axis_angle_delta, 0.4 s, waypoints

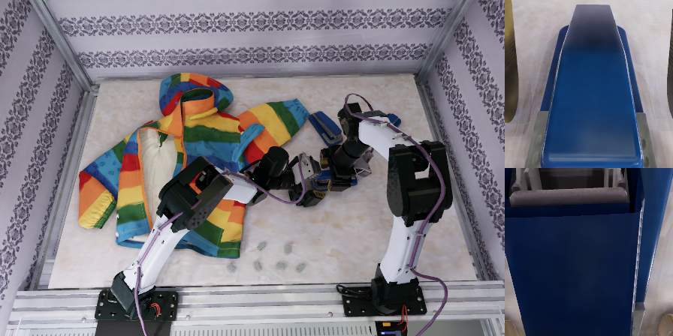R 339 -204 33, -8 32 -94, -99 -14 3, 66. L 335 -177 11, 14 -91 -38, -99 -16 1, 86. Camera -150 8 953, 49 1 -87, -2 -100 -1

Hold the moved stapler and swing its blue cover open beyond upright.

right position: 0.1 0.9 1.2; rotation: 0.82 -0.54 0.19 1.5; gripper: 6.6
left position: 0.0 0.2 -0.3; rotation: 0.76 0.52 0.38 0.8; gripper: 8.5
